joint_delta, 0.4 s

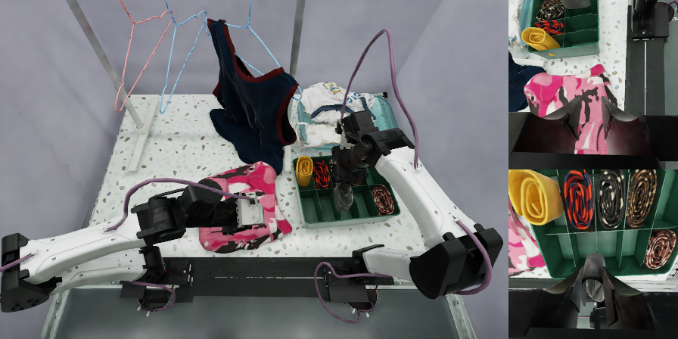R joints 15 75 68 -65 5 10, 238 -248 171, 31 0 -95, 7 -100 2, 28. L joints -66 55 43 -19 12 19, 111 13 202, 17 -85 -50, -98 -9 -17, 30. Camera -107 12 854, 48 0 -87, 0 -100 0

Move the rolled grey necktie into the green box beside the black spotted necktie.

R417460455551459401493 L500500500500500500499
